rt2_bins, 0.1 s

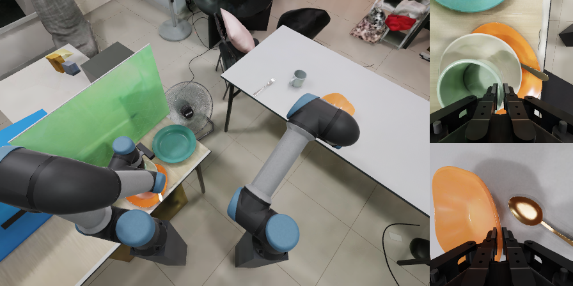R 717 -652 64, 39 -48 -78, -50 60 -62, 7. L 280 332 140, -1 0 -100, -63 -78 0, 8. Camera -143 -17 1229, 49 1 -87, 3 -100 1

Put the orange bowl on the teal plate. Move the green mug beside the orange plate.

0 128 128 130 128 128 128 255 128 128 133 128 128 128 255
